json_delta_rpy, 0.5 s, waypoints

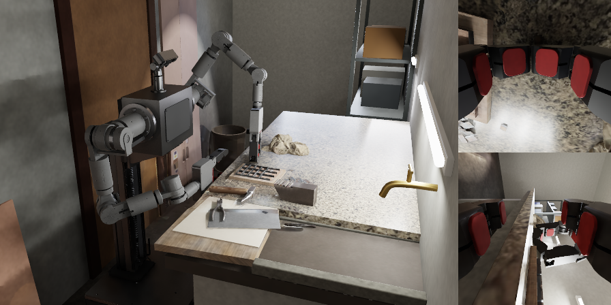R 233 195 10, 7 100 0, 0 0 100, 106. L 367 285 -12, 3 -15 -99, -11 98 -16, 0. Camera 936 -1679 798, -32 88 -34, 94 34 0

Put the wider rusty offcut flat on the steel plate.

{"right": {"position": {"x": 0.0, "y": -0.1, "z": -0.2}}, "left": {"position": {"x": -23.4, "y": -0.4, "z": -0.1}, "rotation": {"roll": 0.0, "pitch": 0.1, "yaw": -2.3}}}
